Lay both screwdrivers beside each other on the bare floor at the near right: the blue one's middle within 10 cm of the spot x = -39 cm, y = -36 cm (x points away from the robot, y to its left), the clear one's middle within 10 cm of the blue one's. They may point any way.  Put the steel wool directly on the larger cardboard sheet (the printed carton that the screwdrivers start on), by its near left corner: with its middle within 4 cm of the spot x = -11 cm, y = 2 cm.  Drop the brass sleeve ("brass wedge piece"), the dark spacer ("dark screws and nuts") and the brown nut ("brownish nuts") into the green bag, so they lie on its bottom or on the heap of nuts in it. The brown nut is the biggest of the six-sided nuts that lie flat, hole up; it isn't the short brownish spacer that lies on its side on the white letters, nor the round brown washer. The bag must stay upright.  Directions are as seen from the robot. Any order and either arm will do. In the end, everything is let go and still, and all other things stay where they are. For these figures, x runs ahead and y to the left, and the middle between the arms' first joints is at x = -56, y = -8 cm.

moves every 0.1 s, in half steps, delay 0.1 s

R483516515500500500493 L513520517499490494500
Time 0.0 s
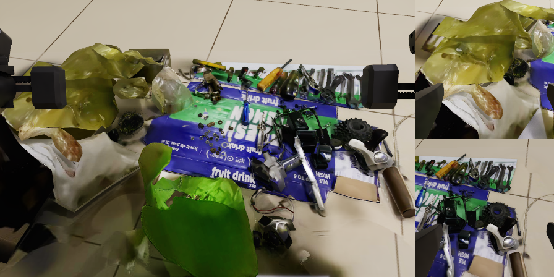C547 R579601373501563577600501498087 L422604378503564577600498498085

R466532531497502501493 L524542537495480490500
R445554550494504501488 L537562554491464480500
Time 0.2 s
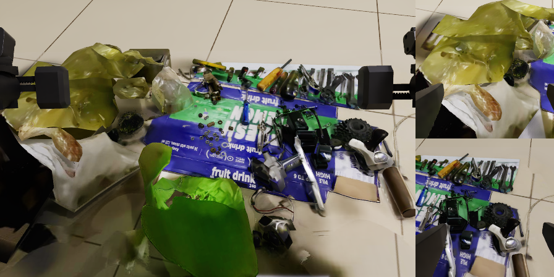C547 R576603375501564577600500499079 L424606380501565576600496502085

R433566562494504501490 L543572563489454476500
R423576570494504501484 L545570564490448475494
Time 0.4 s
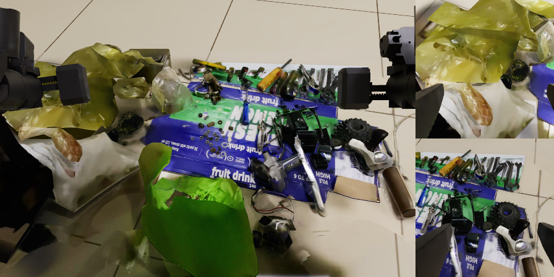C547 R570608380501565576600500498067 L427613386494568574598491516085

R421576573494506501493 L541566559490448475494
R418576574492506502481 L539562555489448472495
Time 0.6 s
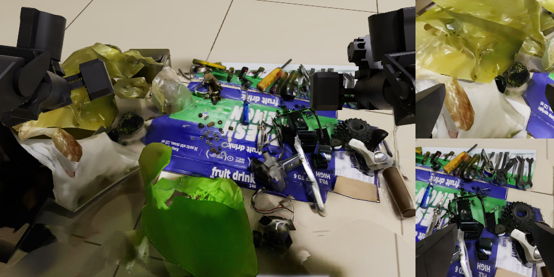C547 R564614385502566575600500497062 L431619390489570570594485530082

R418574574492506502495 L540564553489448472500
R418576574492506502482 L540564553488448471500
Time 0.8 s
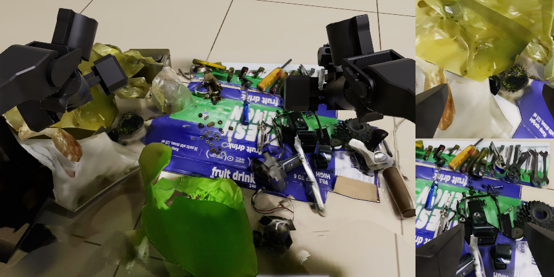C547 R554624394504569572600500495042 L436628396481575563583478552078

R418576574490506501500 L540564553486448470500
R418574574492504502494 L543566555488448471500
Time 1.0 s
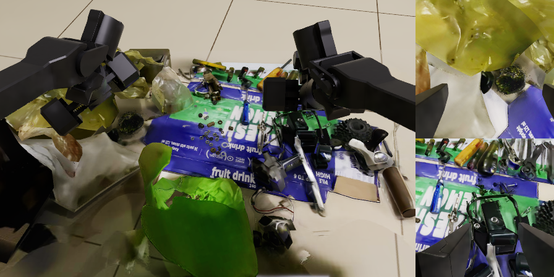C547 R546633402505572569600500492032 L441634401477580556569473567078

R419576572492504502508 L544570558488448474500
R425574566493506500500 L541566554489456479500
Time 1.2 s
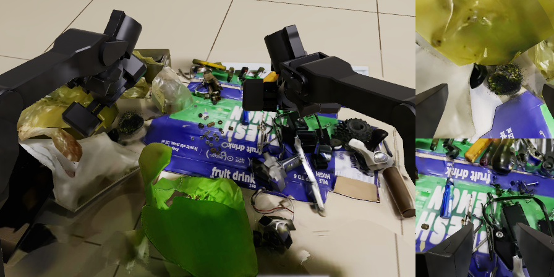C547 R538640409506574567600500491033 L445641407474584548553471580078

R430568562494506501500 L536558548492462486500
R444560552 L529544537496476491500
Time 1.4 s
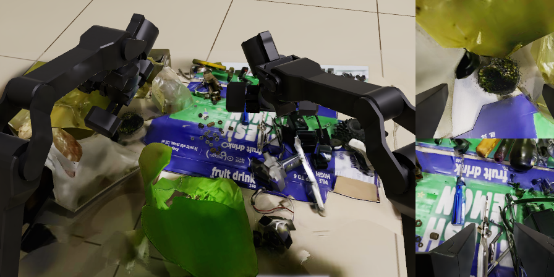C547 R532647414507576565599500490032 L448647410473587542541471587078

R452552543497502501500 L522534526497484493500
R466538531 L510516514498494496500
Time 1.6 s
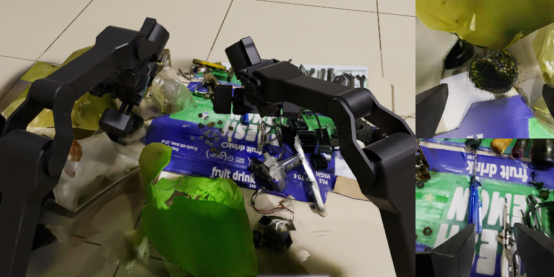C547 R525655421507577564599500488032 L452653415472588537530471591078

R479526522 L504504505
R490512512
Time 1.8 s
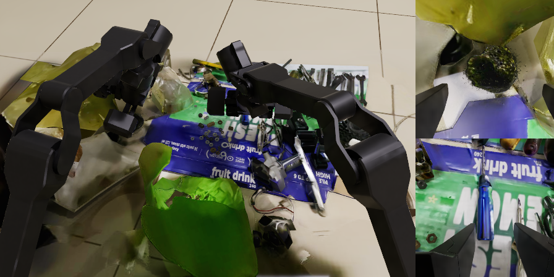C547 R522658423508577563599500488032 L453654416472589536528472592078

R497500505
hold
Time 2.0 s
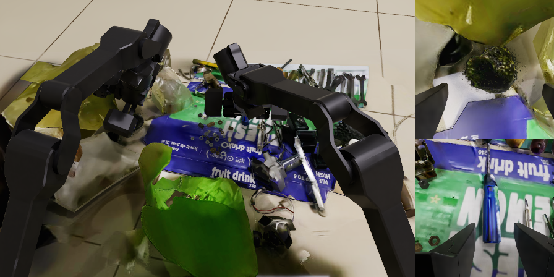C547 R521660424508577563599500488032 L452654416472589536528472592078

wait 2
R503512511497502501500 L501522510501498498500
R502530520494502501500 L498548518500496496500
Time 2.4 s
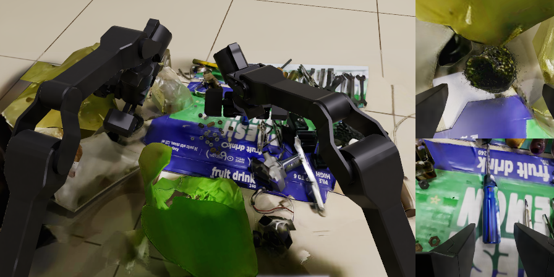C547 R521660424508577563599500488032 L453655416472589536528472592078

R503538525494504501500 L493560522
R501538524 L486560522
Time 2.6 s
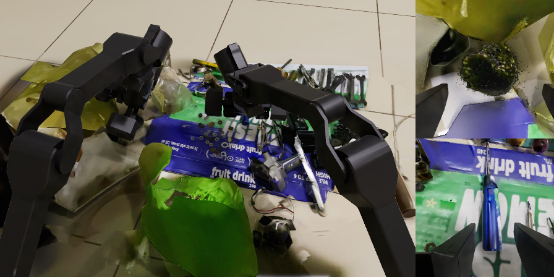C547 R521662426508578562599500487032 L453659418473589536527471592078

R501528522 L487548518
R503526518 L488540516
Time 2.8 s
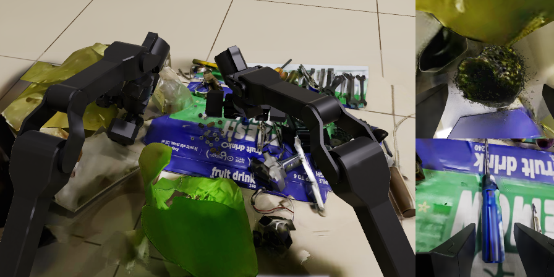C547 R522667429509579560599500485032 L451666420473589536526471592078

R502516515 L493528512
R501508510 L495522508
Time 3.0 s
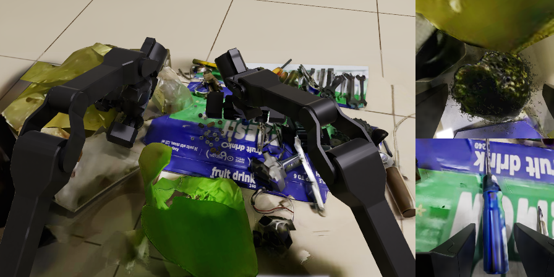C547 R522669431509579560599500485032 L450669421473589536526471592078

R500504504499500502469 L498512503500498500460
R501504503499500502469 L498504499500498500460
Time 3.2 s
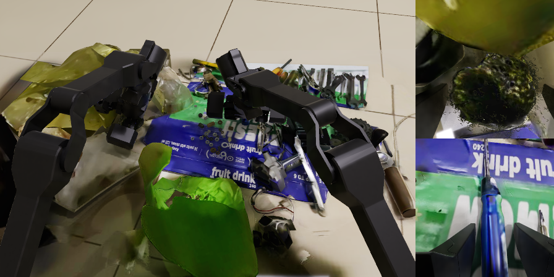C547 R522670431509579560599500485025 L449671422473589536526471592071

R499502502500500500483 L500498500500500500460
R500504500500500500485 L500500500500500500460
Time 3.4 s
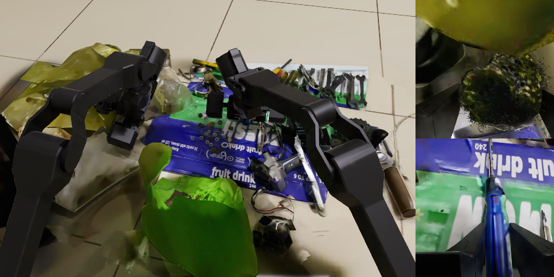C547 R522670432508579560599501485016 L449671422473590535526471592055

R500502500500500500485 L502498501501500498460
R500502500500500500485 L501502498500500500460
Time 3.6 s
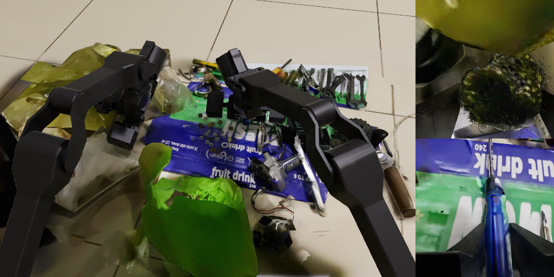C547 R522670432508579560599501485016 L449671422473590536525471592055

hold
hold
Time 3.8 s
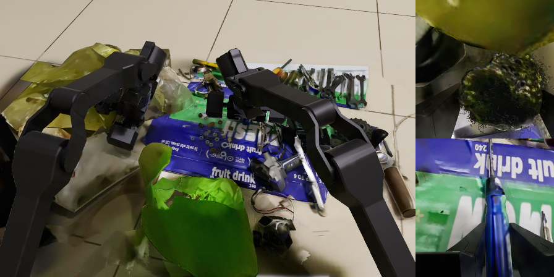C547 R522670432508579560599501485016 L449672422473590535525471592054

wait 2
R503476495 L507478493
R504452490 L517458485
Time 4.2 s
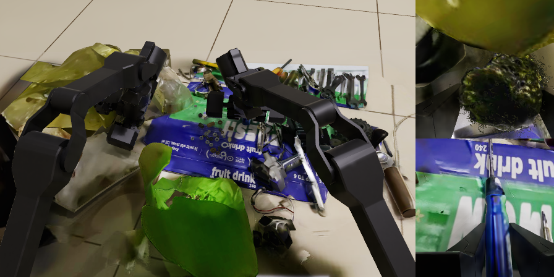C547 R522670431508579560599501485016 L450671422473590535526471592054

R515420472 L528456478498522499490
R523398456 L532466475496544500490
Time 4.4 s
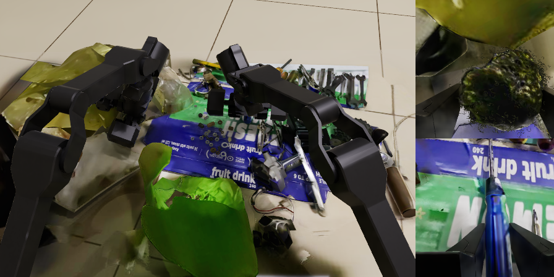C547 R523667430509580559599500485016 L451668420473590535526471592054

R543426421 L530484474493558500490
R556460396500498500490 L528490475491558499490
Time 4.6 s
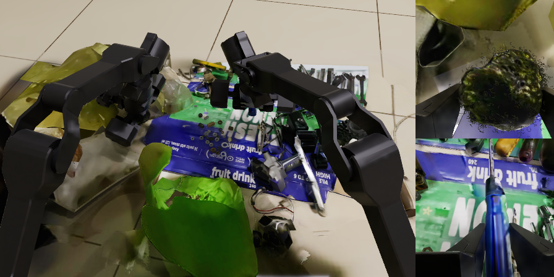C547 R525657426508580560599501485016 L454664418479590537538472588054

R562488383 L526494478493556500490
R563496381500496500490 L527496479493556500490
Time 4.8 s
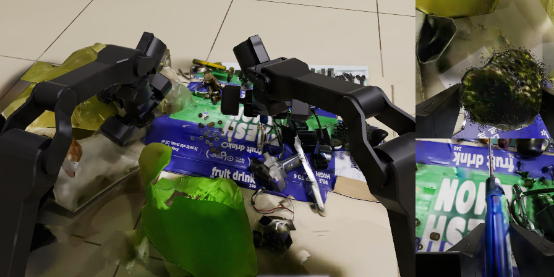C547 R532652413508580560599500486016 L457663415489592538559475577054

R565498382 L526498478493556500490
R563498381500496500490 L526500478491558499490
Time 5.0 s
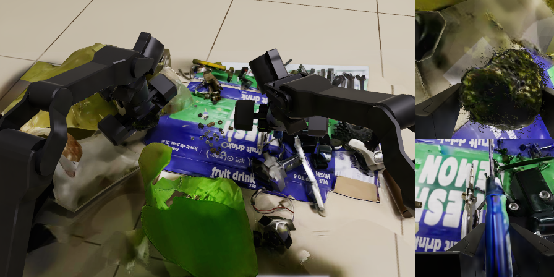C547 R538652401508580560599500487016 L459662413497593537572477565054

R563498381500496500490 L523500479493558500490
R563500381500494500490 L526500478494556498490
